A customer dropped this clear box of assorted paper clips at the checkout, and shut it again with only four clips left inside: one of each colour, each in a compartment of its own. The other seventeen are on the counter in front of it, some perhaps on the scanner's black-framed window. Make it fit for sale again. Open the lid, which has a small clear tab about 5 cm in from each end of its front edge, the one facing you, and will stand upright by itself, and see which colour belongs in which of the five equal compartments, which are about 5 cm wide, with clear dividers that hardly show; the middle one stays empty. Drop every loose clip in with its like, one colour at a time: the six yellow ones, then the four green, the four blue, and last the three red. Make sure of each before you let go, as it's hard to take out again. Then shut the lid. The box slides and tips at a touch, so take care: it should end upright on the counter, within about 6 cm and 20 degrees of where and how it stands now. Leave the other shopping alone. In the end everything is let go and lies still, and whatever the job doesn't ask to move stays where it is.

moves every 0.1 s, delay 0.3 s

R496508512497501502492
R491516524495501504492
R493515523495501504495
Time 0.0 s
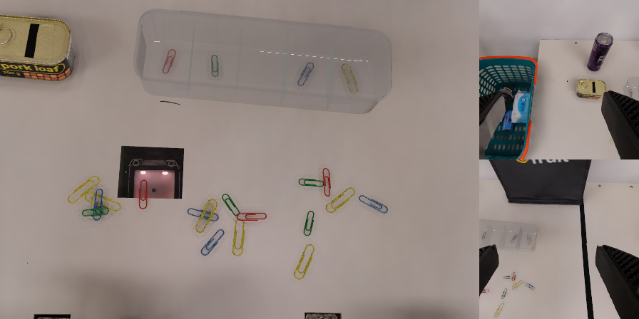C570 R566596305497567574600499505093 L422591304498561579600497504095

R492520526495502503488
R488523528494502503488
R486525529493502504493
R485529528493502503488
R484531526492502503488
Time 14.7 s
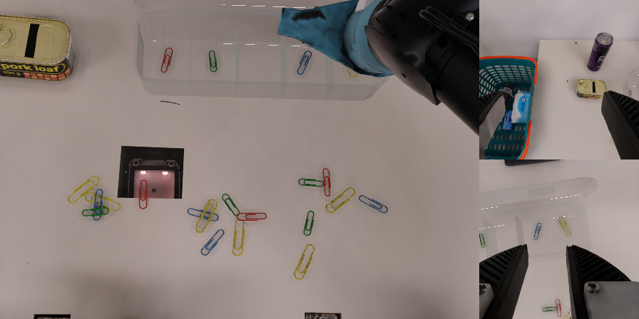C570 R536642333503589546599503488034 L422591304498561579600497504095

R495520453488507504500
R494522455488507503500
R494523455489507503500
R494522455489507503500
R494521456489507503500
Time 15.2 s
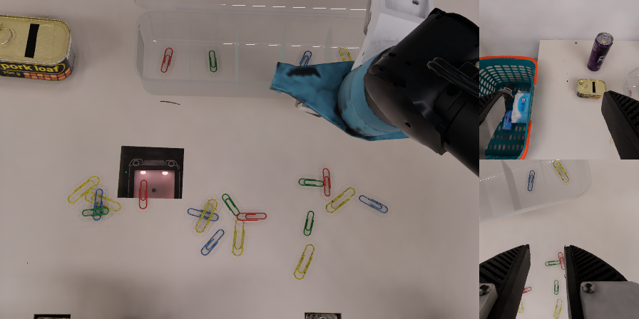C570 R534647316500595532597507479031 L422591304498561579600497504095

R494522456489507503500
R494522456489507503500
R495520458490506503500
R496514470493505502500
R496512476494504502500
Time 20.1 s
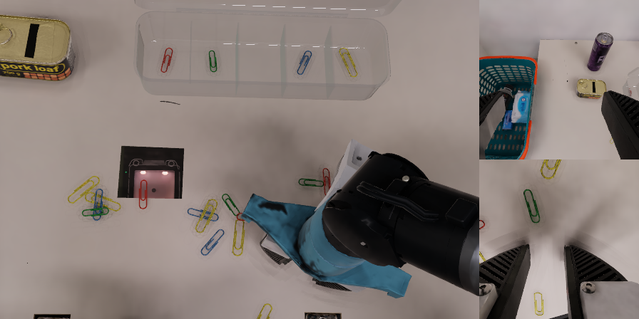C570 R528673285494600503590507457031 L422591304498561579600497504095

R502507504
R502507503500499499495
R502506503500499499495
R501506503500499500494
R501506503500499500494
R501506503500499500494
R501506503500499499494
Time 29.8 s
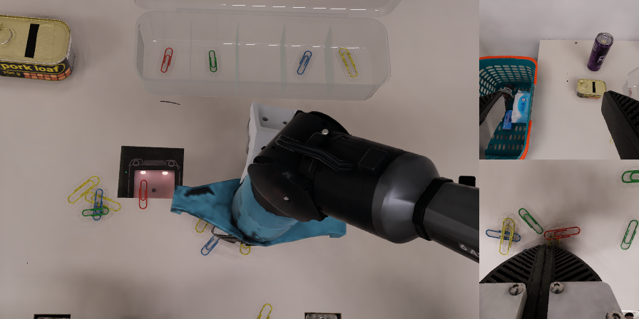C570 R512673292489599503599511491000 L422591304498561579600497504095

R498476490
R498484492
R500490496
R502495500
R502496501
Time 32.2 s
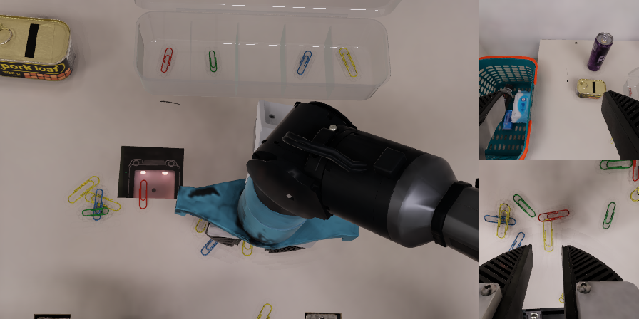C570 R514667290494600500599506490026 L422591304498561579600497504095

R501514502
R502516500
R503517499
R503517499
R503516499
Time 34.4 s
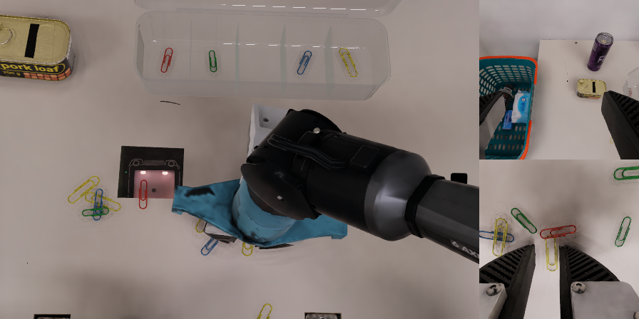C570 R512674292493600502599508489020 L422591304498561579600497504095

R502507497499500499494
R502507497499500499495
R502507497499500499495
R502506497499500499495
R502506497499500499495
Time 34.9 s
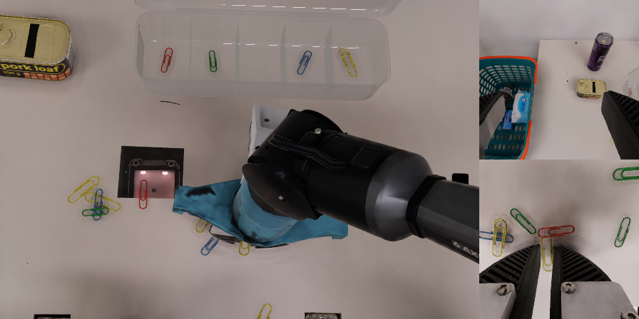C570 R513674292492600502599508489010 L422591304498561579600497504095

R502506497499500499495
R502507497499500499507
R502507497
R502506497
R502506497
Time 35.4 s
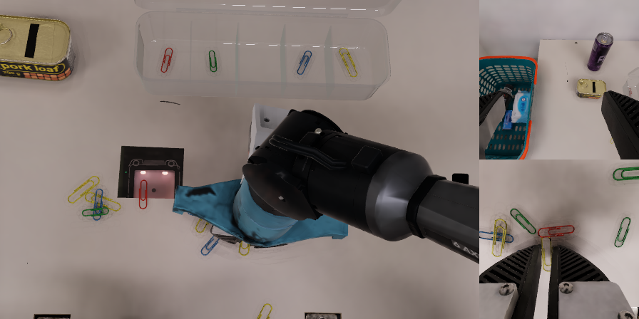C570 R513674292492600502599508489009 L422591304498561579600497504095

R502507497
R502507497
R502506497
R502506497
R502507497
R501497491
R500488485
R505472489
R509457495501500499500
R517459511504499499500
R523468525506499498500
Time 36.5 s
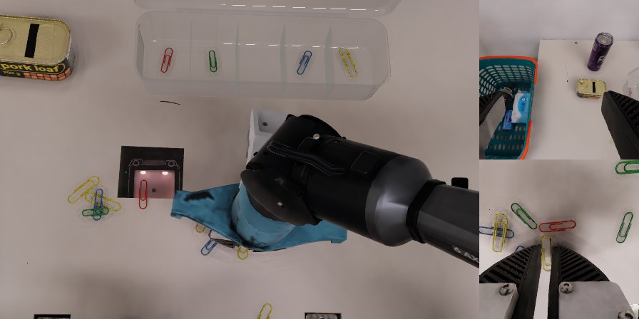C570 R512673290492600502599508490009 L422591304498561579600497504095

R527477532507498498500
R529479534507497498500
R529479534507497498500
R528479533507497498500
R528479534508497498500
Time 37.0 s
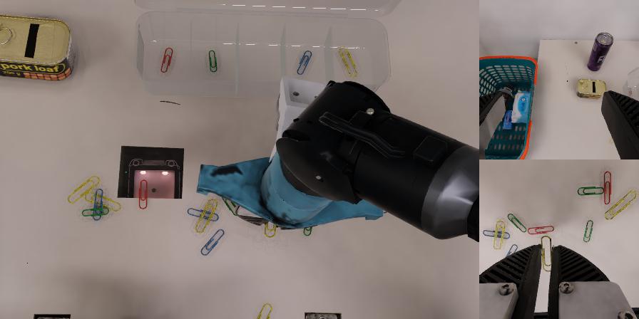C570 R518663295494600505599507490009 L422591304498561579600497504095

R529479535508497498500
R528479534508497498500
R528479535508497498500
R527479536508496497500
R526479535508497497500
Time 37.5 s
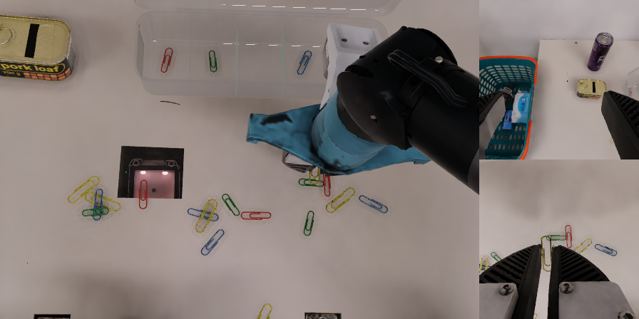C570 R531659310496599513600505493008 L422591304498561579600497504095

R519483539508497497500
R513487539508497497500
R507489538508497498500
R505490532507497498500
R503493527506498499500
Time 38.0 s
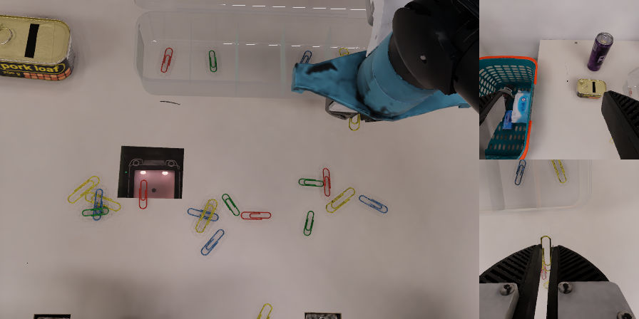C570 R540654322498598521600503497008 L422591304498561579600497504095

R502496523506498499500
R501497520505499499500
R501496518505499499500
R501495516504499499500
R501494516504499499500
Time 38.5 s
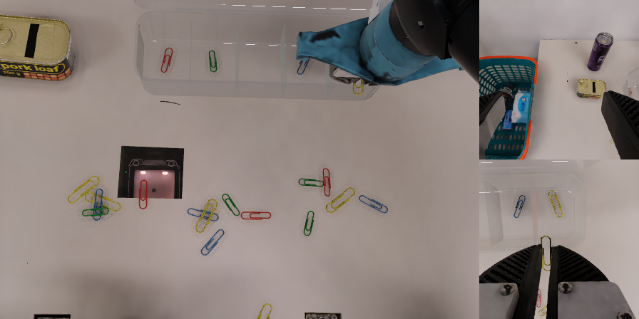C570 R541655333499596527600501500008 L422591304498561579600497504095

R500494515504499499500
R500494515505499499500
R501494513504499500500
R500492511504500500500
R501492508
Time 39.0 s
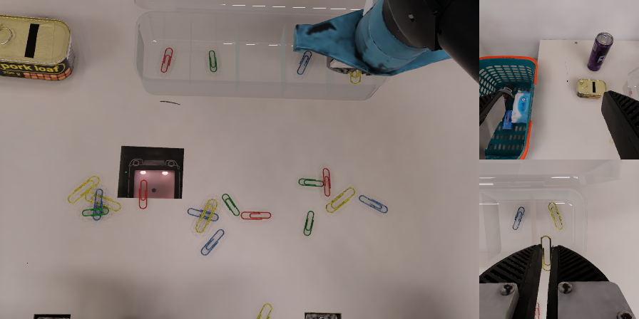C570 R541657337500596529600500501008 L422591304498561579600497504095

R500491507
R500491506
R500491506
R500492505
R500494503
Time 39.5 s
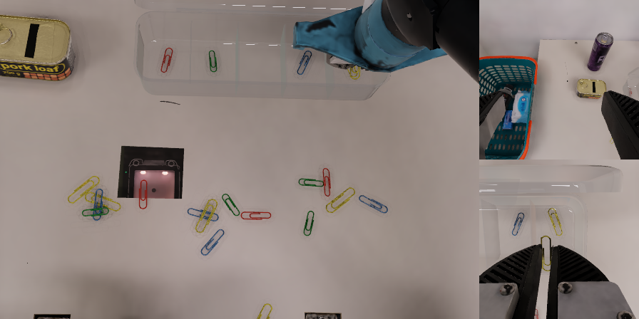C570 R541657338500595530600500501008 L422591304498561579600497504095

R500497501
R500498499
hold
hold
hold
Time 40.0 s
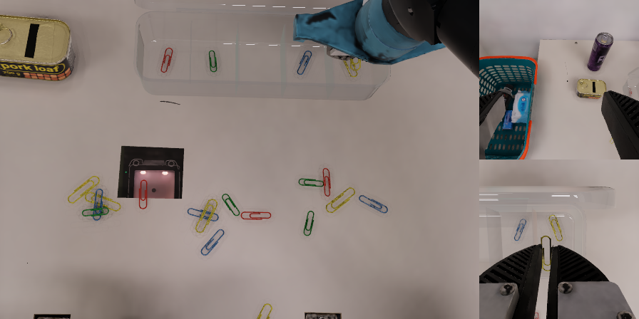C570 R541655340500595532600500502008 L422591304498561579600497504095

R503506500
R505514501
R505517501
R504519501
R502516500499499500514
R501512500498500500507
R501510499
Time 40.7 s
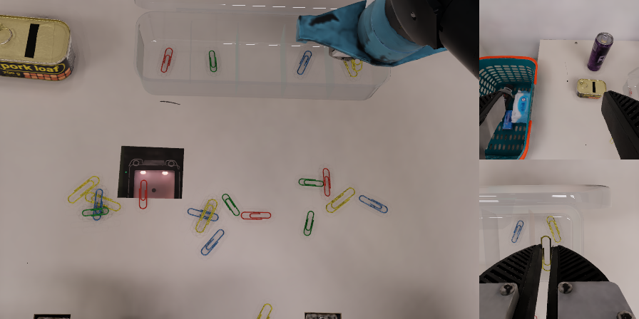C570 R542657341500594533600500501008 L422591304498561579600497504095

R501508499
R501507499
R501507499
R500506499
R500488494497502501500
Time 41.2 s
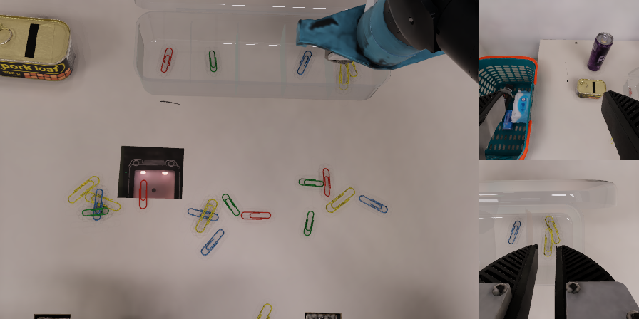C570 R542659341500594533600500501015 L422591304498561579600497504095

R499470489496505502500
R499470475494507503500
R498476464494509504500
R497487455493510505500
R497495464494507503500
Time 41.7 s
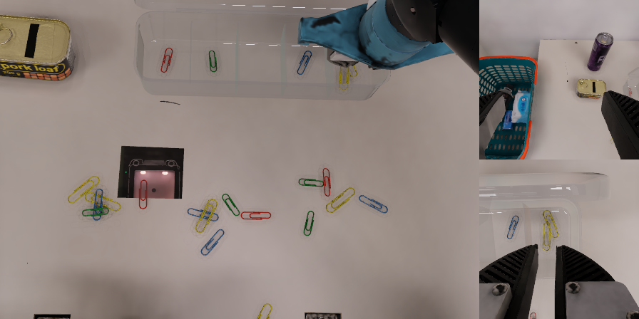C570 R543656339500596529600500498015 L422591304498561579600497504095

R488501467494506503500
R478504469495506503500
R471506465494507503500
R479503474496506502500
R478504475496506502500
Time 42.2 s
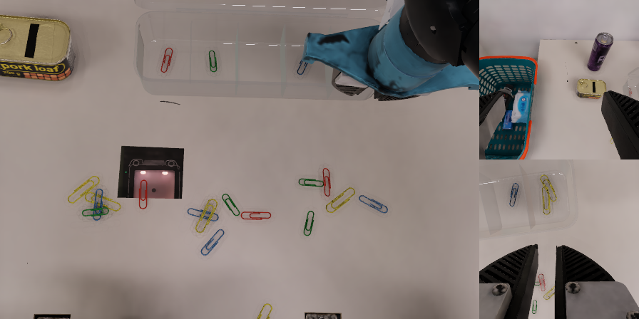C570 R541652326499597522599504489015 L422591304498561579600497504095

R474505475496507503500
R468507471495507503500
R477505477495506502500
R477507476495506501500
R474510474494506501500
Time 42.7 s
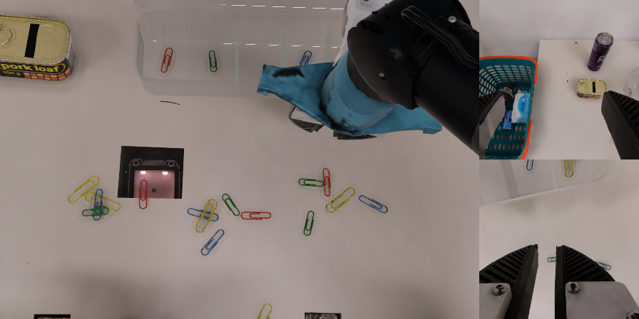C570 R530655317497598518598506482015 L422591304498561579600497504095

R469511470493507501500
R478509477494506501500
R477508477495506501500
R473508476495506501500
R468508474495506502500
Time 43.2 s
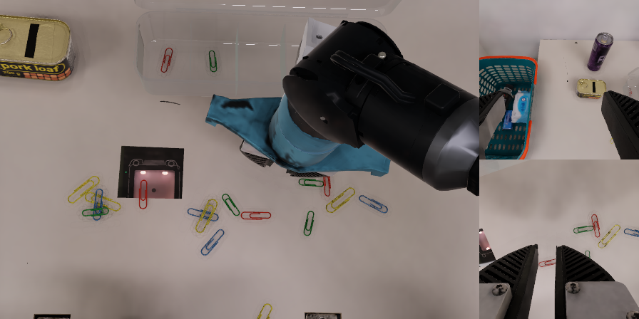C570 R519658307496599512596507475015 L422591304498561579600497504095

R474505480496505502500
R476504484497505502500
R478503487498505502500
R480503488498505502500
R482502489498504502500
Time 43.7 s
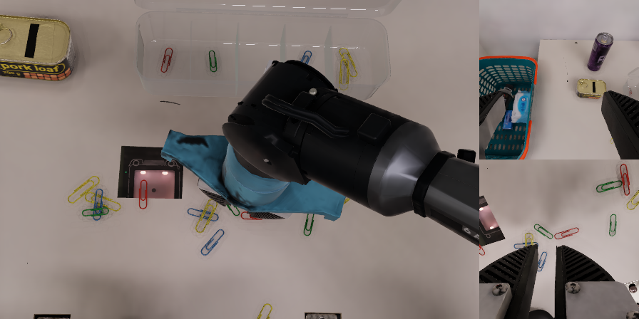C570 R510662298496600506595506469015 L422591304498561579600497504095

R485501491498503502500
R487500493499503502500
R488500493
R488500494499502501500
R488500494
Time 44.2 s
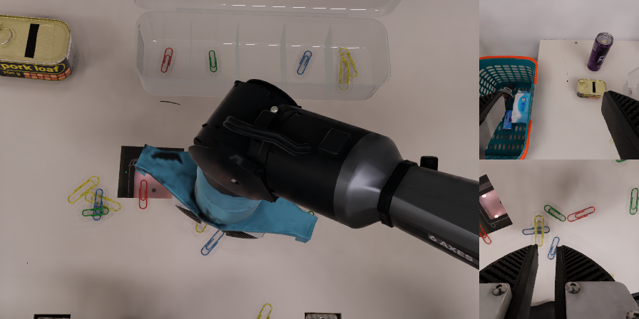C570 R504664294495600504593506464015 L422591304498561579600497504095

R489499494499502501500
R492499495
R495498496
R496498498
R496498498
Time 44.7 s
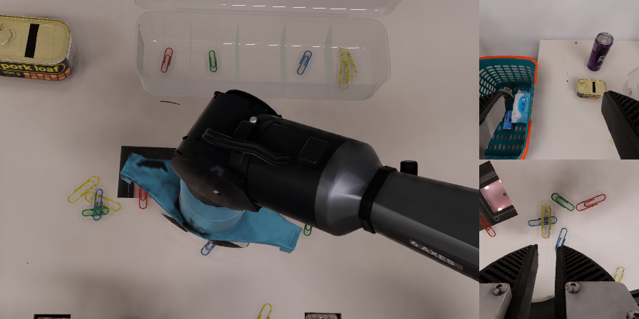C570 R501665292494600504593507463015 L422591304498561579600497504095

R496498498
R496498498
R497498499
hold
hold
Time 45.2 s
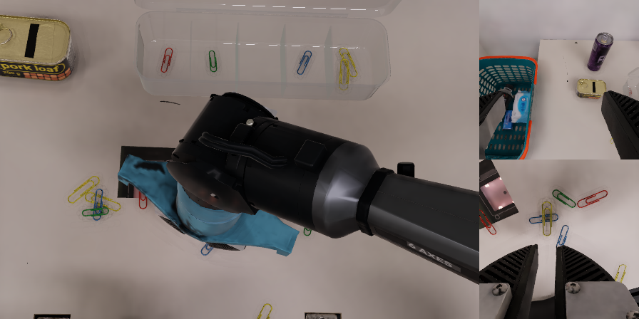C570 R500664291494600503592507462015 L422591304498561579600497504095

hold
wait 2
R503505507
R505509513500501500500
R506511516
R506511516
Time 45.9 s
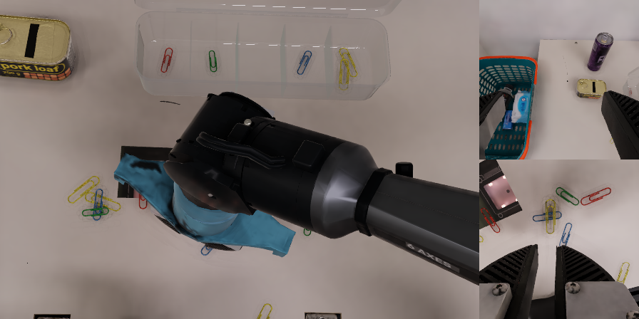C570 R499664291493600503592508462015 L422591304498561579600497504095

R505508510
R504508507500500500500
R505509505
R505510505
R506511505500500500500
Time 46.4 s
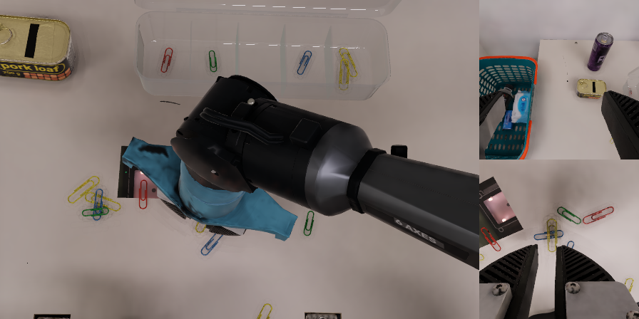C570 R500667296493600503591507460015 L422591304498561579600497504095

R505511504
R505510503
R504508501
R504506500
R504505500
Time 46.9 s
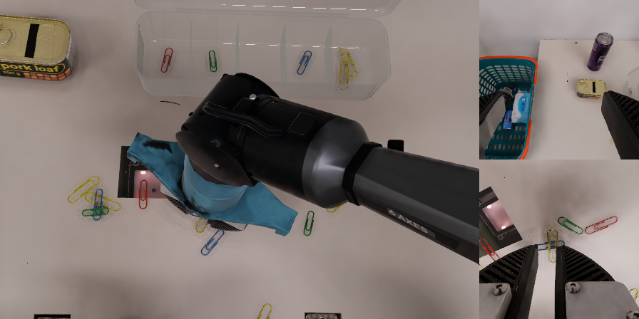C570 R501670298493600503591508459015 L422591304498561579600497504095

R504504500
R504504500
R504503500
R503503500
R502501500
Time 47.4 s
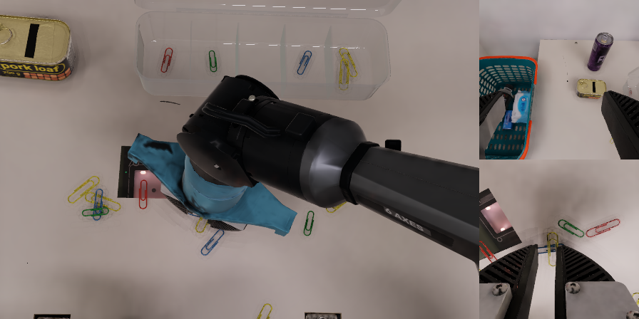C570 R501671298493600504591508459015 L422591304498561579600497504095

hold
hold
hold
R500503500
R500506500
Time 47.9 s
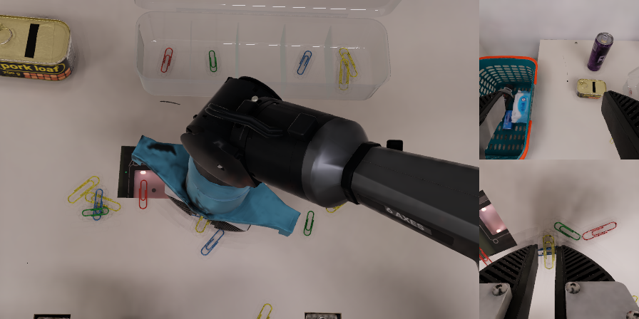C570 R502672298493600503591508460015 L422591304498561579600497504095

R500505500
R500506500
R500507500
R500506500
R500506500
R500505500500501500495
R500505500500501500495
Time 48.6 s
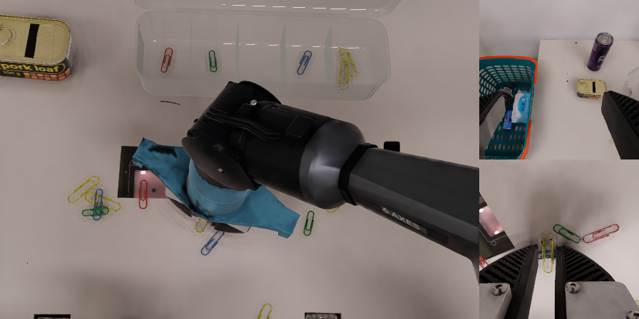C570 R502673298493600503591508460015 L422591304498561579600497504095

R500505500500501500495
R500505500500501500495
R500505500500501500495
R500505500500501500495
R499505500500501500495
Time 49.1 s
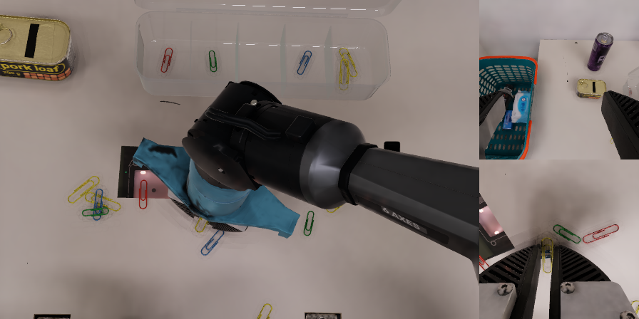C570 R502673298493600503591508460010 L422591304498561579600497504095

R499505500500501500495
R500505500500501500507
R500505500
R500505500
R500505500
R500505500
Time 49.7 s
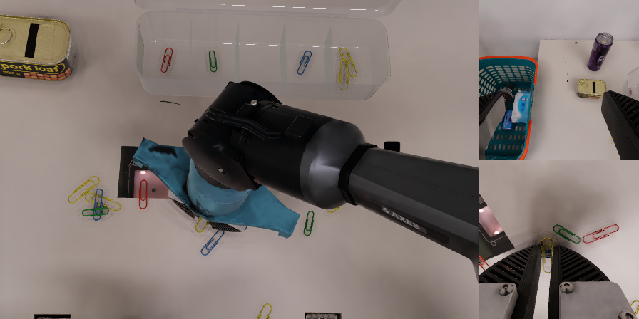C570 R502673298493600503591508460009 L422591304498561579600497504095

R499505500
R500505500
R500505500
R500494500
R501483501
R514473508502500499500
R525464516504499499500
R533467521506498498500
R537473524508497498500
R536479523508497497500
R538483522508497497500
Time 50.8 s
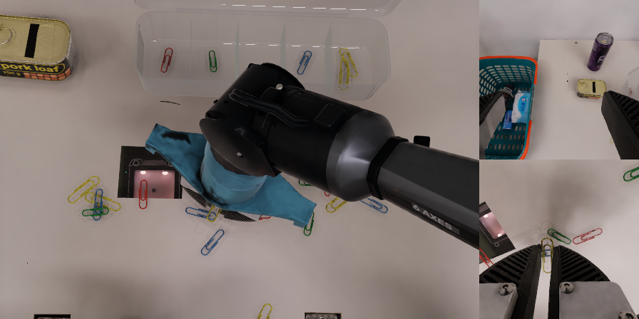C570 R505668300493600504591508459009 L422591304498561579600497504095

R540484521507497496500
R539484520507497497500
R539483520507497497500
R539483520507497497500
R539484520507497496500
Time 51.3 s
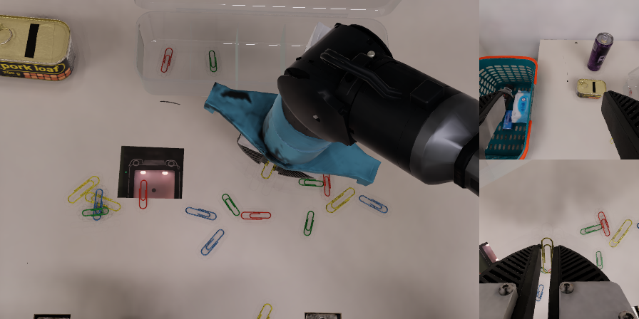C570 R520660311494599514592511462009 L422591304498561579600497504095

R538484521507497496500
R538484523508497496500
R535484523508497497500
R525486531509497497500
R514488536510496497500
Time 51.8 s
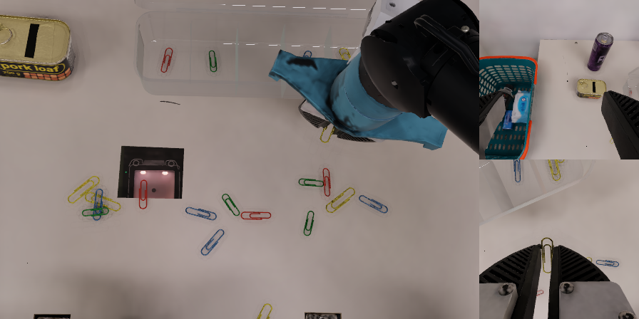C570 R535655320497598522593511465009 L422591304498561579600497504095

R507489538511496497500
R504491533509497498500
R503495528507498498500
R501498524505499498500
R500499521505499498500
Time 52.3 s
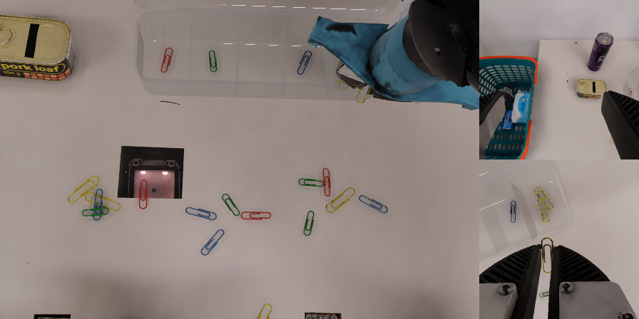C570 R543652330498595531595511469009 L422591304498561579600497504095

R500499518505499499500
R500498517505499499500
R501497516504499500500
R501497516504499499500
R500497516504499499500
